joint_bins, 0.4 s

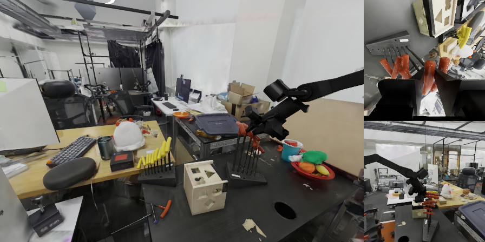R joints -10 122 94 -26 -14 -134, 543 -50 285, 61 15 -78, 58 59 56, 15. Camera 327 526 539, 71 -61 -35, -65 -76 1

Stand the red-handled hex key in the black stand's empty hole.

128 129 124 134 128 128 0
